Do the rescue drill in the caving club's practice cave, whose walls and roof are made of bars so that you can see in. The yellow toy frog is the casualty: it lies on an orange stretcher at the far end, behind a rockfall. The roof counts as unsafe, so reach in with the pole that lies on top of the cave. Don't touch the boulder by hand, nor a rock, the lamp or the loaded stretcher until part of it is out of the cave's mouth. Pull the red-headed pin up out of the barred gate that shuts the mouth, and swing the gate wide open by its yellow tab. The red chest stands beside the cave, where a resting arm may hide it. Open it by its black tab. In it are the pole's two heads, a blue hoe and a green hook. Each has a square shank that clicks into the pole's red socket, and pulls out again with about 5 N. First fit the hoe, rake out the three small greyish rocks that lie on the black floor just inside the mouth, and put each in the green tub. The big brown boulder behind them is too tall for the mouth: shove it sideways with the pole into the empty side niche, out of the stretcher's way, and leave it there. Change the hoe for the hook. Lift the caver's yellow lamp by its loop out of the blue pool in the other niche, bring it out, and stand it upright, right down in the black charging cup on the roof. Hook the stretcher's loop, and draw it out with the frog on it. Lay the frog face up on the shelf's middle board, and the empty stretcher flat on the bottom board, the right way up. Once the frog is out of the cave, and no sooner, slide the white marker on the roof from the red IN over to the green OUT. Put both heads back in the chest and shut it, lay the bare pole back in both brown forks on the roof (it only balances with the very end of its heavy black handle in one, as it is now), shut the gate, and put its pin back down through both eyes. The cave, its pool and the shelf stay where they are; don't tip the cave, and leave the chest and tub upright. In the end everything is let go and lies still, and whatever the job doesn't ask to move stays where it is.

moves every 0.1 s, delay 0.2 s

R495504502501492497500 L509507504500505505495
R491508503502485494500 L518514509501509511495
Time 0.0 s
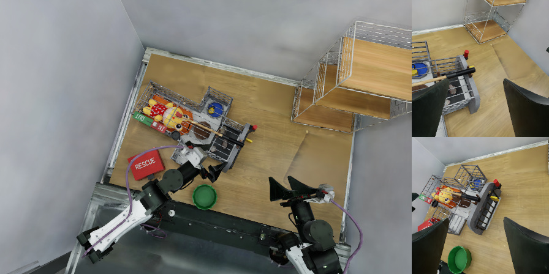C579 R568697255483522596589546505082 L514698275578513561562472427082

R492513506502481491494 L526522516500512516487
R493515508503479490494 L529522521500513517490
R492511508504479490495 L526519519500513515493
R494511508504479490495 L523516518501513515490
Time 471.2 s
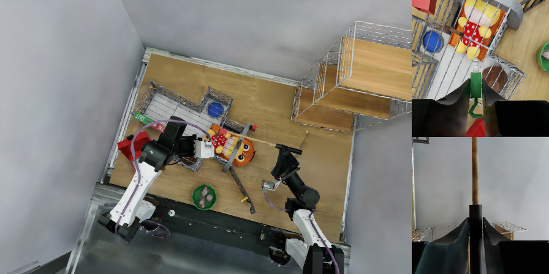C579 R575717283442485580496402479018 L494722286566574513500518402014

R503505500 L495508500498498506490
R503505500 L495507500498498506490
R503505500 L495507500498498505490
R503505500 L496507500498498505490
R503505500 L496507500499499505490
R503505500 L496507500499499505490
R503505500 L496507500499499505490
R503505500 L496507500499499505490
R502505500 L496507500499499505490
R501505500 L496506500499499505490
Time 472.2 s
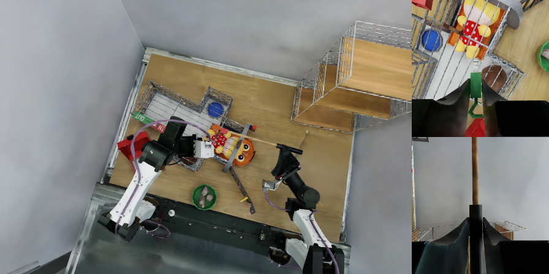C579 R576717284443485581496402479018 L494723286565575513500517402014

R501505500 L497505500498499504490
R501505500 L498504501
R501505500 L499501502
R501505500
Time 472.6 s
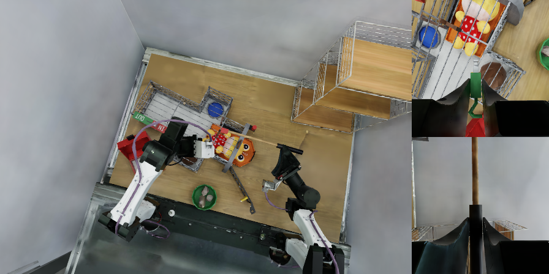C579 R576717284443485581496402479018 L493724286562577513500517401014

R500505500 L500498502
R500505500 L500498502
R500505500 L501497502
R500505500 L501498502
R500505500 L501497502
R500505500 L501497502
R500505500 L501497502
R500504500 L501497502
R500505500 L501497502
R497514502491501502490 L497488501499496500490
R495523504483503504490 L493478499498491501490
R491527505478503506490 L486477500498483500490
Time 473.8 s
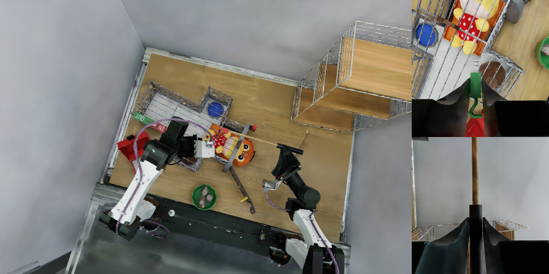C579 R576717284444485581497402480018 L492725286561578512500515401014

R486523504476503507490 L479483500497477500490
R482515503478502507490 L473494498495473501490
R481510504478502507490 L470496496495472501490
R481505504479503507490 L468499495494471501490
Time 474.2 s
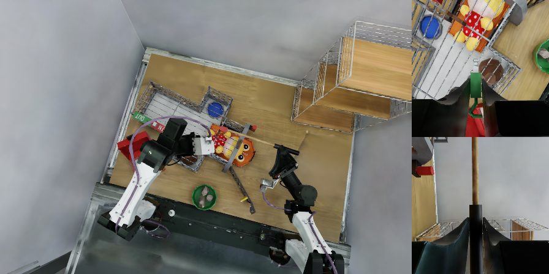C579 R575724284447496584501400495018 L491720286559579517510514401014

R480504503479503507490 L468502494493471502490
R478504502477503508490 L468504494493470502490
R478505502476503508490 L468505494493470502490
R476504501475503509490 L467504494493470502490
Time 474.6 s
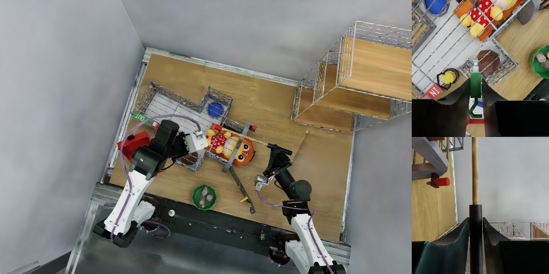C579 R569727286449511585508402517018 L483718284552580529537509408014

R475504500475503509490 L467503494494470502490
R474504498474502509490 L468503494494471502490
R473505498473502509490 L468503494494471502490
R472507499471502509490 L468503494495471501490
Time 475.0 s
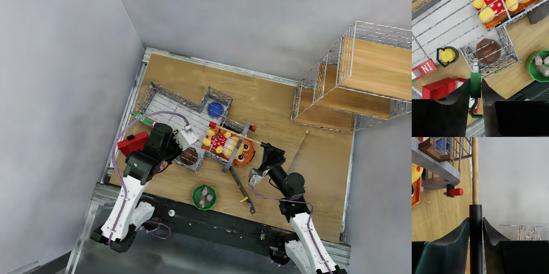C579 R562727287450525583517409538018 L475718283542583537560505420014

R471509498470502509490 L468503495495471501490
R470509496470502509490 L468504496497471501490
R471508494471502509490 L468505496497471501490
R470506493471501510490 L467507497499471501490
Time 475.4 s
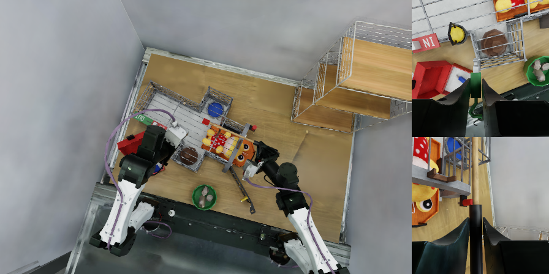C579 R556727289450537578524420554018 L468718281532585541576502435014

R469505492470501510490 L466508498501471500490
R467503491470500510490 L464510499504471500490
R465502489469499511490 L464510501507471500490
R465501487469498511490 L463512504510472500490
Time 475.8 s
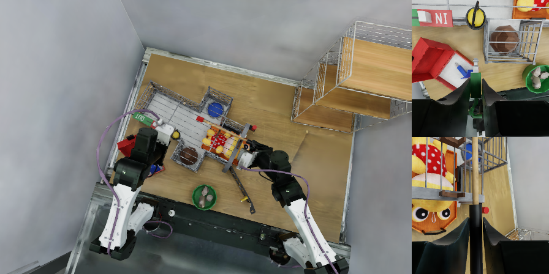C579 R548728291449553568534440572018 L459720280519587546592501460014

R465500486469498512490 L463513506513472500490
R466500485469498511490 L460517507515473500490
R466499484470498511490 L460518506516474500490
R467498483470498511490 L458520506518474500490
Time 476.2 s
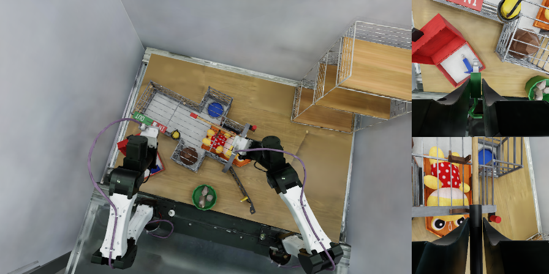C579 R541726293446562556542462582018 L449725277506585553599502485014

R468498482471498511490 L458520506518475501490
R468498484473497510490 L458520506519476502490
R468498487475497510490 L458519507519476502490
R471503489480496508490 L460522507518478502490
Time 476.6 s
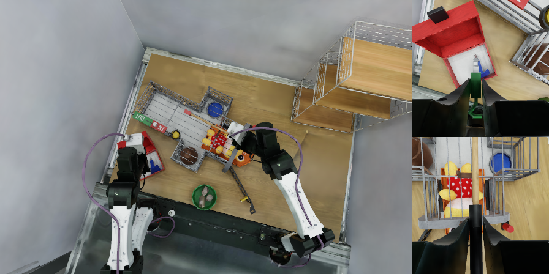C579 R534725296442568544547483587018 L438733274492578562599502510014

R474509490484496507490 L462525507517480503490
R480510487487495505490 L471519508514485503490
R486512491492496503490 L480523508510490503490
R489511496497496502490 L487524508507494502490
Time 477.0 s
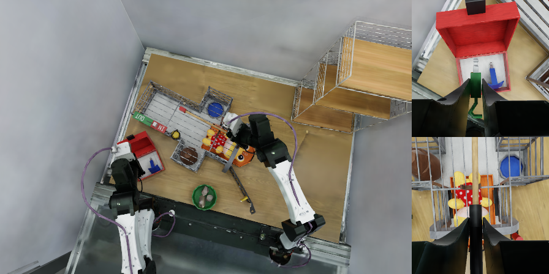C579 R529726299439570537549496587018 L429741272479571567596500529014

R491509497500496501490 L490524506506495502490
R491508497500496502490 L491523504504496502490
R492506494499496501490 L493517505504497502490
R492503493499496502490 L493515505504497502490
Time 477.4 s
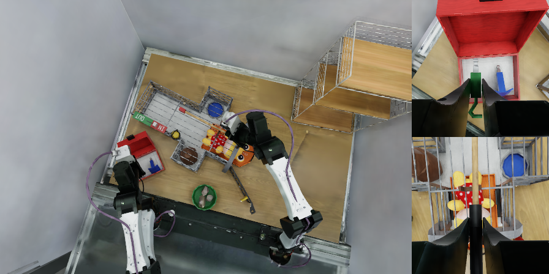C579 R528730300439571535549499587018 L426752271475570567593500536014

R492501493499496501490 L493512505504497502490
R492501492498496501490 L493510505504497502490
R492501492498496501490 L494508505504497502490
R492501491498495501490 L494507505504498502490
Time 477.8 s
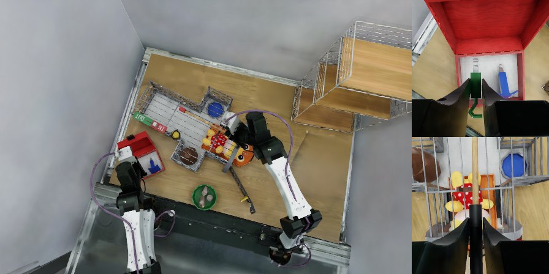C579 R528731300439571536550499587018 L426758271475571566593500536014

R492500491498495502490 L494507504503498502490
R492500491498495502490 L494507504503498502490
R492500491498495502490 L494508504503498502490
R492501491498495502490 L494507503503498502490
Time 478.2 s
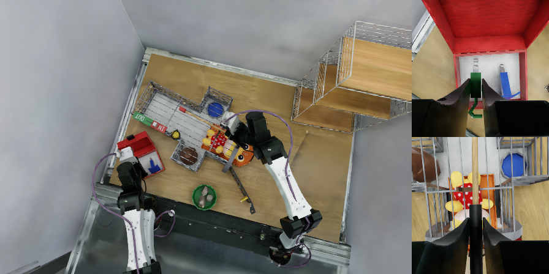C579 R528731300440571536550498587018 L426761271475571566593500536014

R492501491498495502490 L494504504503498502490
R492500491498496501490 L494500504504498502490
R492500491498496501490 L494499505504498502490
R492500492498496502490 L494499505504498502490
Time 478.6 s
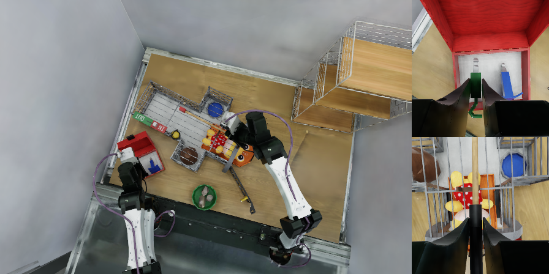C579 R528731300440571536550498587018 L426763270475572565593500536014

R493501492498496502490 L494500505504498502490
R493500492498496502490 L494500504503498502490
R493501492498496501490 L495500504503498502490
R493501492498496501490 L495500504503498502490
R493500492498496501490 L495500504503498502490
R493501492498496502490 L494500504503498502490
R493501492498496502490 L494500504503498502490
R493500492498496501490 L494500504503498502490
R493500492498496501490 L495500504503498502490
R493501492498496501490 L495500504503498502490
R493500492498496502490 L495500503503498502490
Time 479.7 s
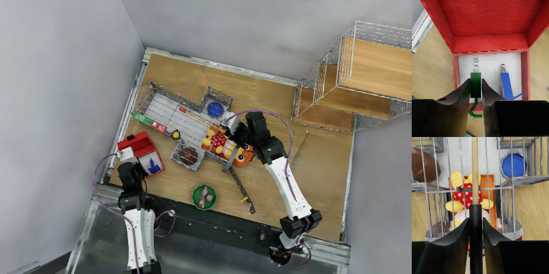C579 R528731300440571536550498587018 L426763271475571566593500536014

R493500492498496502490 L495500503502498502490
R493501492498496501490 L495500502502498502490
R493500492498496501490 L495500502502498502490
R493500492498496501490 L495500502502498502490
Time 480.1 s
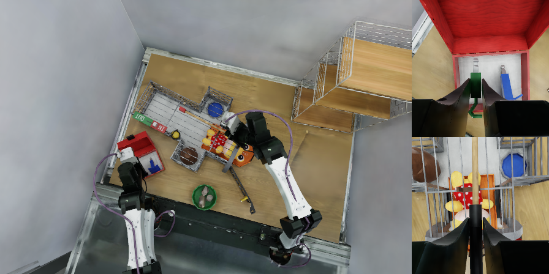C579 R528731300440571536550498587018 L426763271474570566593500536014

R493500492498496502490 L495500502502498502490
R493500492498496502490 L495500502502498502490
R493501492498496501490 L496500502502498502490
R493500492498496501490 L496500502
R493500492498496501490 L497499502
R493500492498496502490 L498499502
R493500492498496502490
